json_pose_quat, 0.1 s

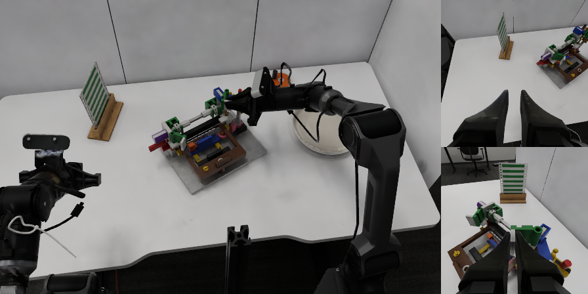R 434 -61 181, 29 89 -35, 95 -31 1, 6. L 198 284 296, 71 -9 -69, -13 -99 0, 14. Camera -291 43 1039, 57 -6 -82, -10 -99 0
{"right": {"position": [0.434, -0.061, 0.181], "rotation": [0.332, -0.665, -0.484, -0.462], "gripper": 0.006}, "left": {"position": [0.198, 0.284, 0.296], "rotation": [0.025, 0.918, -0.061, 0.390], "gripper": 0.014}}

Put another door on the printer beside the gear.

{"right": {"position": [0.429, -0.058, 0.170], "rotation": [0.341, -0.661, -0.486, -0.459], "gripper": 0.000}}
